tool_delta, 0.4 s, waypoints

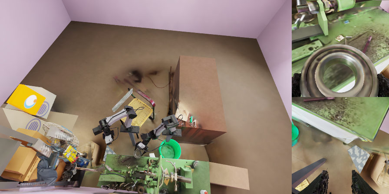R -323 1291 316, 17 89 -43, -93 0 -36, 28. L -69 1385 227, -55 42 -73, -81 -2 59, 80. Camera 1470, 0 85 52, 100 0 0

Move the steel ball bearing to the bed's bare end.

R500500500500500500501 L536622621488498505496
